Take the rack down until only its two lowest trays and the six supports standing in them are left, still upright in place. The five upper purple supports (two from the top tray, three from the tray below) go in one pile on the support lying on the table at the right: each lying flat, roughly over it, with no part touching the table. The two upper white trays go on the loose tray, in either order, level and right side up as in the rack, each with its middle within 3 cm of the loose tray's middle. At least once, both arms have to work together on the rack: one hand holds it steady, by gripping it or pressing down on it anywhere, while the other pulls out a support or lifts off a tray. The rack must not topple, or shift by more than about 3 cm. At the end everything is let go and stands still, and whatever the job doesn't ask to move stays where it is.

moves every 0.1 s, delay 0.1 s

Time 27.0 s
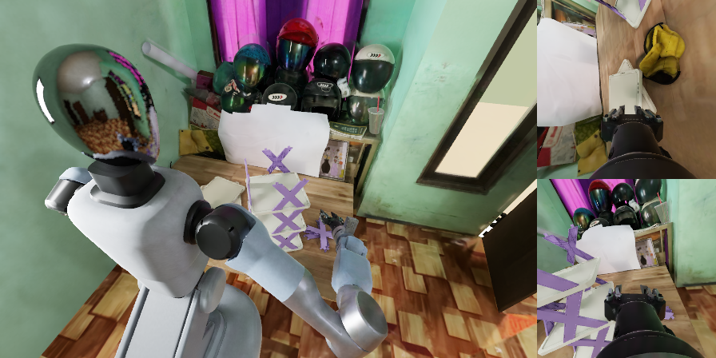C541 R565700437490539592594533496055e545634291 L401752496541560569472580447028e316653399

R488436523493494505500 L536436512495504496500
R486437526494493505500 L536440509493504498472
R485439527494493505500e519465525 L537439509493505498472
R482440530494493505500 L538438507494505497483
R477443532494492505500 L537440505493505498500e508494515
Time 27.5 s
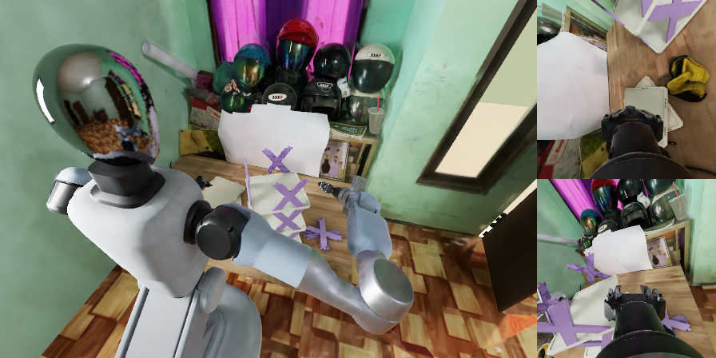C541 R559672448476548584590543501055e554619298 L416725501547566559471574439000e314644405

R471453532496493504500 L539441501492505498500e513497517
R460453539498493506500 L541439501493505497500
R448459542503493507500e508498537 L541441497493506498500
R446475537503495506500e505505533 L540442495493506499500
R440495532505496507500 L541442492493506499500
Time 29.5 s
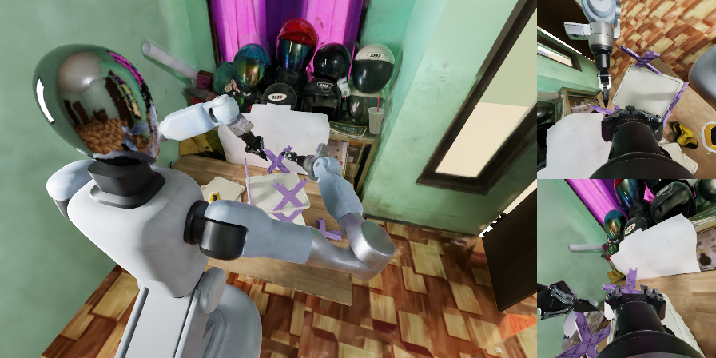C541 R517657478455538581579559516055e558624326 L500657458549586513430547446000e375616443

L521565500512505506500e522510497
Re503490501 L518564506511504506500
Re503489501 L512551509506502504500
L509538504502502503500
L504519505
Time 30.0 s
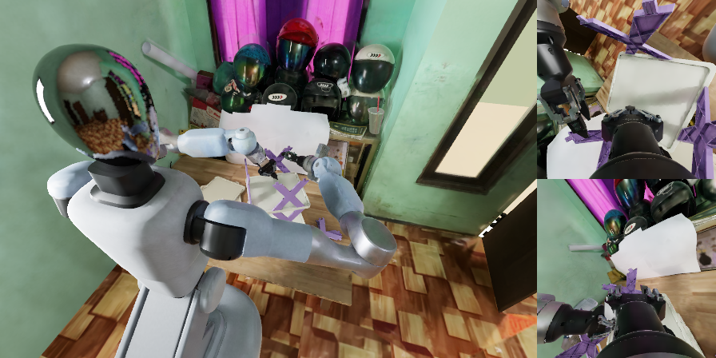C541 R517657478455538581579559516055e559622326 L509683461544586524424551460000e384620441

L501509499
L500503498
L500503498
L500503498
L500503498
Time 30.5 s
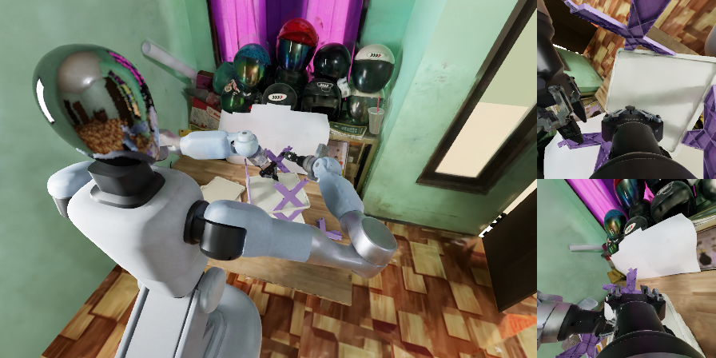C541 R517657478455538581579559516055e559621326 L510684461544586524424550460000e386621441

L499503499
L499502499
hold
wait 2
R497503506 L500504499
R493506513 L501508499
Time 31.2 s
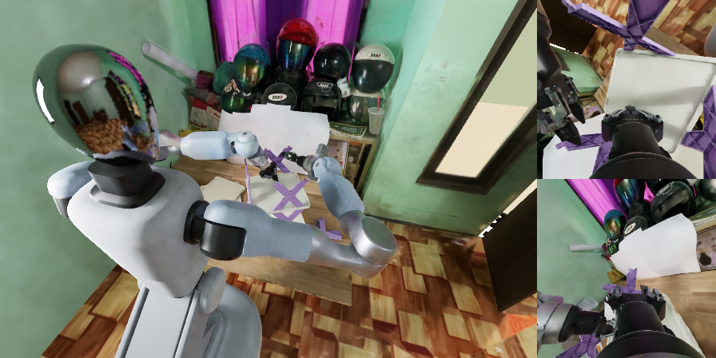C541 R517657479455538581579559516055e559622327 L510685460544587524423550460000e386622441

R490509517500501501500 L502512498
R491509517 L502513498
R494506512 L501511499
R497503507 L500508500
R498504503500500500460e501495504 L501505500
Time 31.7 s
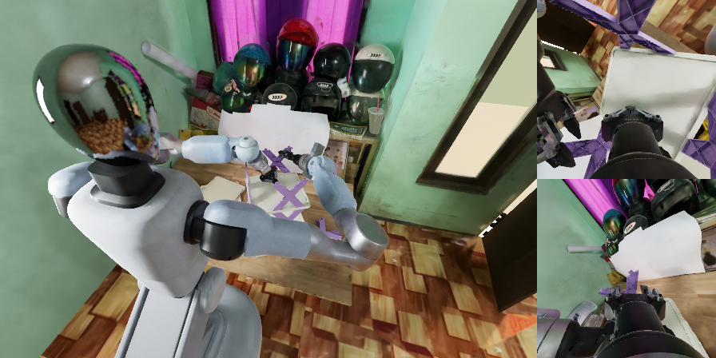C541 R514660485456537582578560516055e558626333 L510691460543587524423550459000e386624440

R499502502500500499460e502493503 L501503499
R500502500499500499460 L500503499
R499501500500500500469 L500502499e499506498
R499498500500500500469 L500502499
R499495500500500500469 L499502498
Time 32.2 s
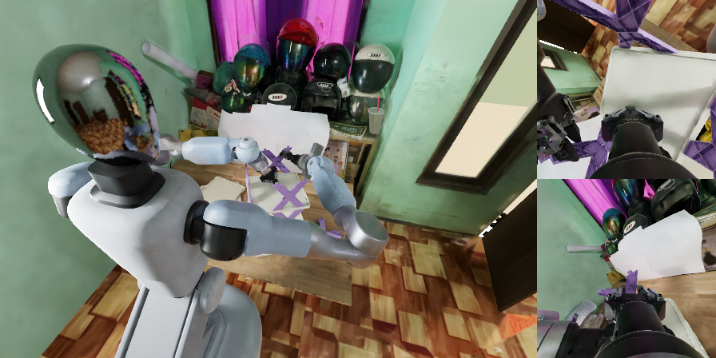C541 R513660486456537582579560515031e558624334 L510691460544586525423550460000e387626440

R499490500 L499502499
R499485500 L499502499
R498481501e503489501 L499502500
R497477502e503488501 L498502501
R498488500 L498502501
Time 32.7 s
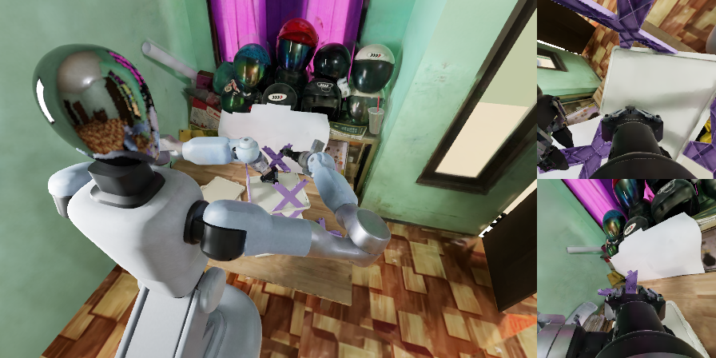C541 R513654486456537582578560515031e559622334 L511691460544586524423550460000e387626439

R499498499 L498502501
L498502500
L499502500
L499502500
L498502500
L498502500
L499502500
L499502500
L498502500
L498502500
L499502500
L499502500
R507492495502497496490 L498502500
R514484489504493491490 L499502500
R529476487507491485490 L499502500
